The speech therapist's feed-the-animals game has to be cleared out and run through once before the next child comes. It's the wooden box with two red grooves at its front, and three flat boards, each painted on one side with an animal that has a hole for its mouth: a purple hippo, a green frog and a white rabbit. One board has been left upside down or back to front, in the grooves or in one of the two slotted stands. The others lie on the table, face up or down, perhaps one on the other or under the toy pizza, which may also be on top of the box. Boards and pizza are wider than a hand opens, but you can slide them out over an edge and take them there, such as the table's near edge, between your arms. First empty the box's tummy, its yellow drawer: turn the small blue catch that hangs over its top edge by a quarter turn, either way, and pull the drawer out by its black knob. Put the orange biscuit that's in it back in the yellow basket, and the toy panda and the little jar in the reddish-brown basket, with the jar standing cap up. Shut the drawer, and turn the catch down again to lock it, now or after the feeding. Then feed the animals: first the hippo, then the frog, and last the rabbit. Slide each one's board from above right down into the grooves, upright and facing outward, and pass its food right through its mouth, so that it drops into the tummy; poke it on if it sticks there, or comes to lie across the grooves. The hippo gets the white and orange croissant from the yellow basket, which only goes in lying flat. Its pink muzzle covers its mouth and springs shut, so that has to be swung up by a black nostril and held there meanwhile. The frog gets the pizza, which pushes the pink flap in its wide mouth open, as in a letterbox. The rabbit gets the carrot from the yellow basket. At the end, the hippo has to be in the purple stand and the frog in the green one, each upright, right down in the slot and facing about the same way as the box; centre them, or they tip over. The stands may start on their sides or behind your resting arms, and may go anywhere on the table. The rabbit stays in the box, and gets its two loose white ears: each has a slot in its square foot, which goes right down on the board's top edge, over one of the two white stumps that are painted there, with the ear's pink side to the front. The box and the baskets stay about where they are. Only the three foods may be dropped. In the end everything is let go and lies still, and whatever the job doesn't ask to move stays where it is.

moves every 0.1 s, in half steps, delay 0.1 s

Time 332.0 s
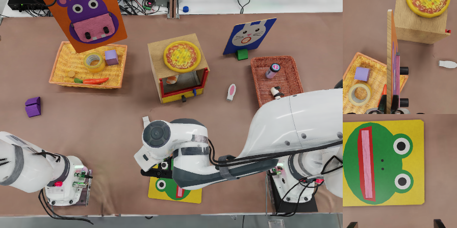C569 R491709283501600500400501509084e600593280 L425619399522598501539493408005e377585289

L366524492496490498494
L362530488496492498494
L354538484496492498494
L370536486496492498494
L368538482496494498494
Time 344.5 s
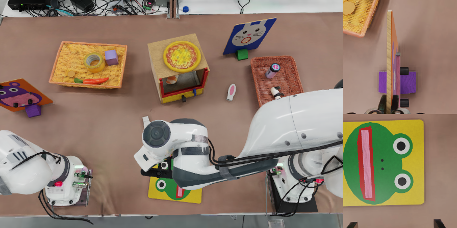C569 R491709283501600500400501509084e600593280 L309699358523597506526500403005e323609240

L500504498
L500504498
L500504498
L500504498
R506524516514504498500 L500504498500500500535
R510550534530506496500 L500504498500500500535
R510548534530504496500 L500504496500500500535
R510562540538504494500 L500500498500500500524
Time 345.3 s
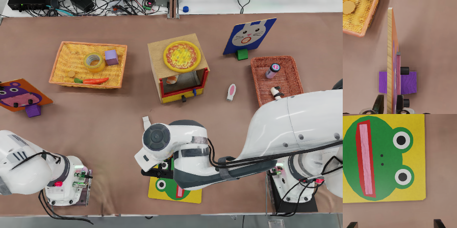C569 R492714285502600508401501512084e598594280 L310701358523597506526500403027e323610240

R509566548544506495500 L500492500500500500513
R505550544538504496500 L498488502
R505556546540504496500 L498488502
R505558554546504497500 L498488502
R501542548538504498500 L498490502
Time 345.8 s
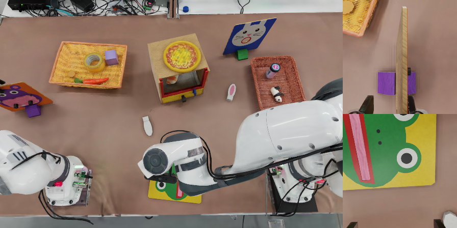C569 R495724291506596527401503514084e592598278 L310701358523597506526500403040e323610240

R503550550540506496500 L490464498
R501552556546506495500 L484438494
R497536552540504494500 L486442492
R493546548540504494500 L488434488
R489554550542504497500 L492432486
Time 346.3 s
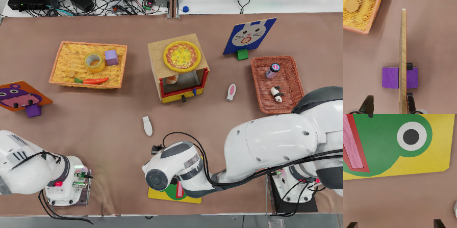C569 R498737298511587547402503518084e583604274 L307693359519598506526501404040e324609240

R489552552542504497500 L494436486498502494500
R489560546536504498500 L496454488500502492500
R486558538530502498500 L502472488500502492500
R484542532524502500500 L506488488500502492500
R482534528520500500500e466544502 L508494486500504492500
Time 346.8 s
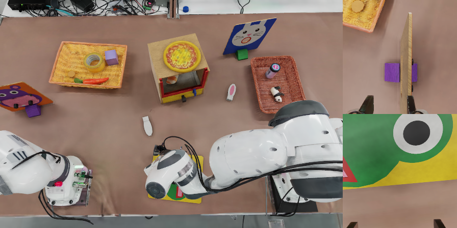C569 R500750303515579560402503521084e575613271 L305686359519598506527501404040e326608240

R480524524516500502500e472536506 L508494486500504492500
R482520520514498502500 L508494486500504492500
R484516516512498502500 L506494488500504492500
R484508516510498502500 L502494492500502494500
R484506514510500504500 L502496496
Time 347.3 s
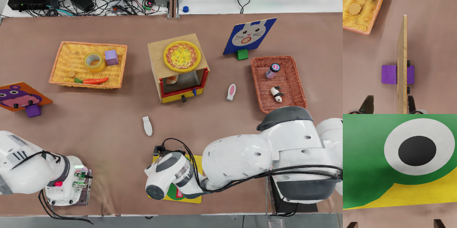C569 R499756304516576563402503521084e571618270 L306685357521598505526499404040e326608239

R484504514508500504500
R484504514508498504500
R486506514508498504500
R486508512508498504500
R484510512508498504500
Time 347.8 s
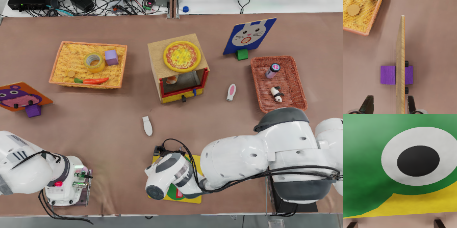C569 R499758304516576563402503522084e570620270 L306685357522597505526499403040e326608239

R484510512506498504500
R486510512506498502500
R486510510506498502500
R486510510506498502500
R486510510506498502500
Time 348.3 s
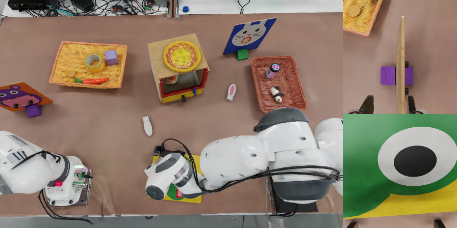C569 R499758304516576563402502522084e570620270 L306685357523597505526499403040e326608239

R488510510506498502500
R490510510
R492510508
R496510506
R498508506
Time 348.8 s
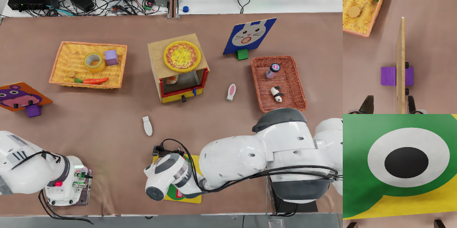C569 R497758305515575565402501521084e569621270 L306685357523597505526499403040e325608239

R498508506
R498508506
R500508504
R500508504
R500508504
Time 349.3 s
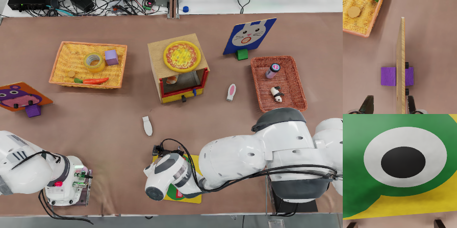C569 R497758305514574565402500521084e569621271 L306685357523597505526499403040e325608239

R500508504
R500508502
R502508502
R502508502
R502502502 L526486500498502500505
R502494502 L552474499494504500505
R502486502 L578460497490506500505
R502486502 L570466497492506500500
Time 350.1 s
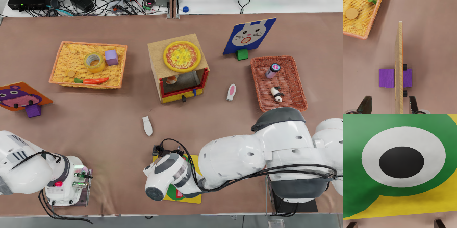C569 R497758305514574565402500521084e569621271 L311682357523597503524497403045e326608239

R502486502 L574466495492506500500
R502486502 L578468493490506500500
R502486502 L588466489490506500500
R502486502 L570472493492504500500e506492506
R500490498 L572474493490506502500e504492510
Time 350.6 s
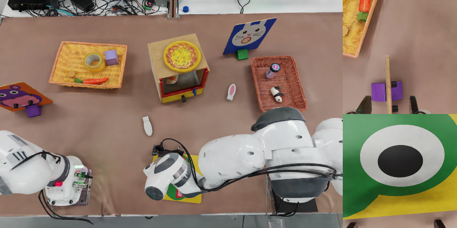C569 R497758306515574565402500522084e569621271 L325676356522597497520492402045e327606241

R498494496500496500500 L578474491490506500500
R498498492 L590470491488508500500
R498498492 L574476493490506500500
R496498492500494500500 L576480493490506502500
R494498490500494500500 L580482491488506502500
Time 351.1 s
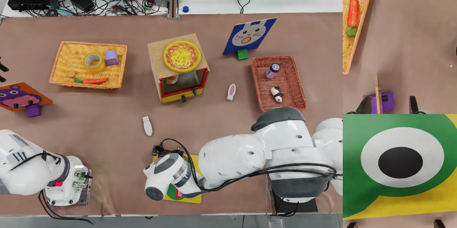C569 R497758305514574565402500521084e569621271 L337671355521597490516487402045e327605243

R494498490500494500500 L590482491486508504500
R494498490500494500500 L570486493488506504500e510480528
R494498490500494500500 L572492495486506506500e514476536
R492498488500492500500 L578496495484506508500
R490498488500492500500 L590496495482508508500
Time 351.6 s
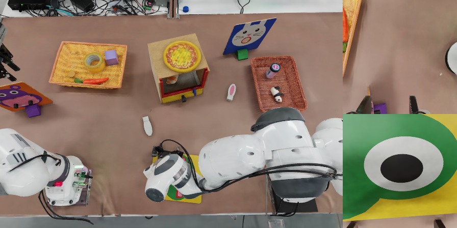C569 R496758304513574566402500520084e569621271 L351667353520597484512482402045e326604246

R492498488500492500500 L572498497486506510500
R490498488500492500500 L572506497484508514500
R488498488500492500500 L574514497482508516500
R488498486500492500500 L586518495480510516500e545452567
R488498486500492500500 L568518499484506514500e539458558
